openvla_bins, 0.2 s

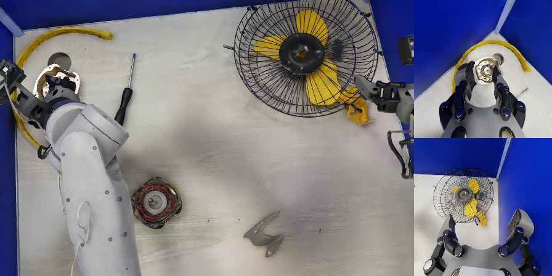R 301 -113 753, -18 -66 73, 98 -21 5, 121. L -302 -88 851, -54 -40 74, 62 -78 3, 36. Camera 908, 0 -18 -98

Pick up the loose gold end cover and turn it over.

128 128 128 128 128 128 255 123 131 130 128 125 123 75
